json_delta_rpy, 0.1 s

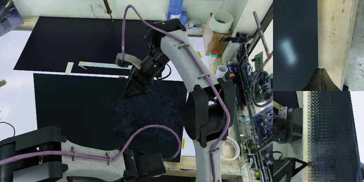R 313 42 214, -33 61 -72, 90 -1 -43, 71. L 141 11 13, 45 -2 -90, -90 0 -45, 0. Camera -79 -16 804, 55 4 -84, 8 -100 0

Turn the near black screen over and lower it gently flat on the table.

{"right": {"position": {"x": 8.9, "y": 0.0, "z": -9.8}, "rotation": {"roll": 0.0, "pitch": 0.4, "yaw": -0.1}, "grip": 0.89}}
